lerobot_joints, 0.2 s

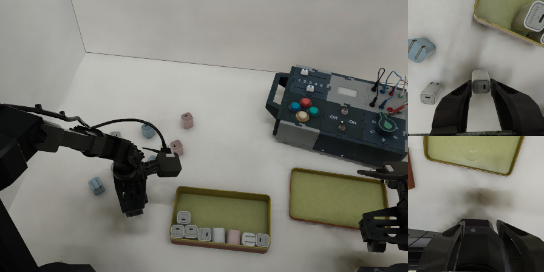R joints -2 -41 71 -1 59 -1, 105 -297 143, 0 0 -100, 1 -100 0, 52. L joints -21 11 49 0 30 54, 246 204 46, -1 0 -100, -97 -24 1, 29. Camera -110 44 820, 57 0 -82, 0 -100 0
{"right_j1.pos": -2.2, "right_j2.pos": -41.2, "right_j3.pos": 70.7, "right_j4.pos": -1.0, "right_j5.pos": 59.3, "right_j6.pos": -1.4, "right_grip.pos": 78, "left_j1.pos": -20.7, "left_j2.pos": 10.8, "left_j3.pos": 49.2, "left_j4.pos": -0.4, "left_j5.pos": 30.0, "left_j6.pos": 54.5, "left_grip.pos": 44}

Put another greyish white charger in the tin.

{"right_j1.pos": -2.2, "right_j2.pos": -41.2, "right_j3.pos": 70.7, "right_j4.pos": -1.0, "right_j5.pos": 59.3, "right_j6.pos": -1.4, "right_grip.pos": 78, "left_j1.pos": -21.7, "left_j2.pos": 6.6, "left_j3.pos": 44.2, "left_j4.pos": -2.7, "left_j5.pos": 42.8, "left_j6.pos": 59.1, "left_grip.pos": 23}
